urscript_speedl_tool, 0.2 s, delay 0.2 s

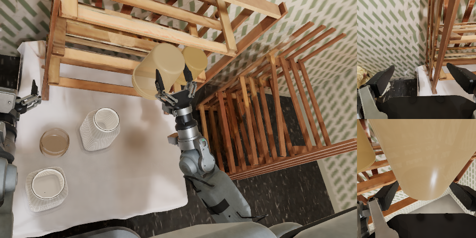R 270 557 441, -49 -39 78, -84 -1 -54, 100. L -117 723 383, -10 29 95, 100 1 10, 100. Camera 1028, 43 81 40, 88 -47 0

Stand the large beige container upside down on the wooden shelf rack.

speedl(in_tool([0.039, -0.002, 0.091, 0.00, 0.00, 0.00]), a=5) # right
rq_move(106) # right
speedl(in_tool([0.000, 0.000, 0.000, 0.00, 0.00, 0.00]), a=5) # left
rq_move(0) # left
